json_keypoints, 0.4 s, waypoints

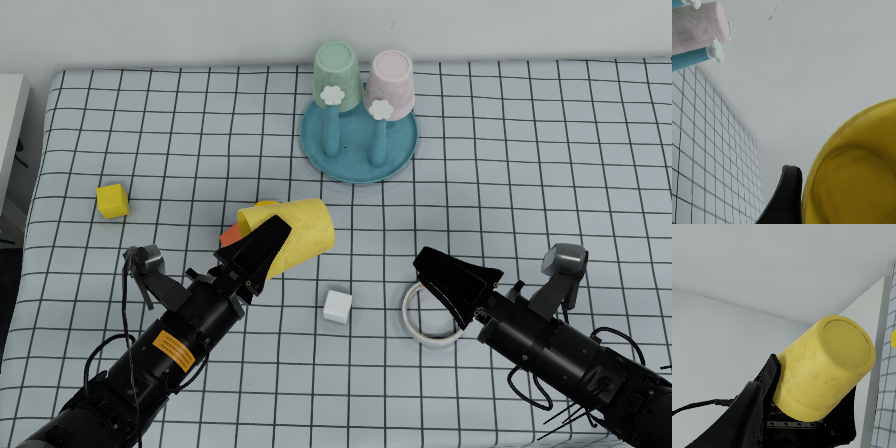R 244 -80 255, 66 75 0, 20 -18 -96, 100. L 288 80 252, 75 -66 -1, -18 -22 96, 73. Camera 34 29 845, 41 -3 -91, -7 -100 0
{"right": {"points": [164.7, -170.3, 254.7, 231.3, -69.1, 312.2, 255.8, -90.5, 196.9]}, "left": {"points": [197.9, 159.1, 252.8, 279.1, 69.1, 295.9, 296.3, 89.9, 207.2]}}

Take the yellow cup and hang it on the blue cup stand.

{"right": {"points": [172.7, -153.9, 256.8, 233.3, -52.5, 320.2, 253.3, -61.5, 202.4]}, "left": {"points": [192.3, 149.3, 254.8, 267.8, 59.6, 305.5, 282.8, 66.4, 219.6]}}
